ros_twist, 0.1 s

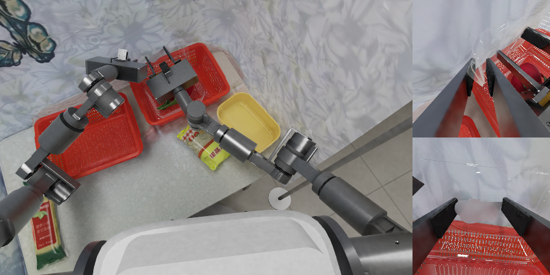R 725 121 165, 92 39 -3, 39 -91 15, 69. L 687 207 187, 69 -17 -70, -27 -96 -3, 16. Camera 67 10 997, 35 -4 -93, -11 -99 0

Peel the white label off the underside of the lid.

right_twist: {linear: {x: -0.011, y: -0.010, z: 0.003}, angular: {x: 0.37, y: 0.15, z: 0.00}}
right_gripper: {position: 0.063}
left_twist: {linear: {x: 0.000, y: -0.002, z: 0.003}, angular: {x: 0.00, y: 0.00, z: 0.00}}
left_gripper: {position: 0.000}
